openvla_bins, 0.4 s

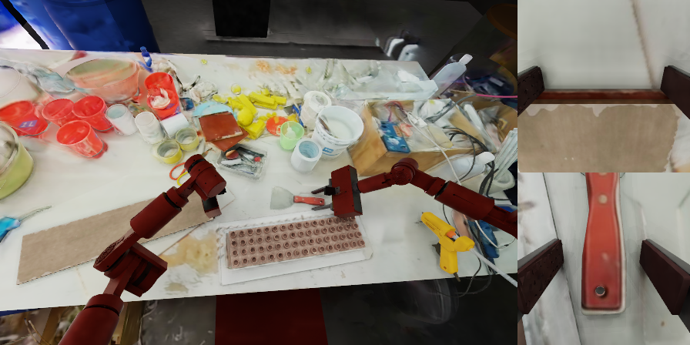R 220 108 771, -55 33 76, 10 -88 46, 61. L -170 111 746, -6 44 90, 34 86 -39, 94. Camera 739, 7 -45 -89

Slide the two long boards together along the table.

128 128 128 128 128 128 50 119 124 113 128 127 127 255
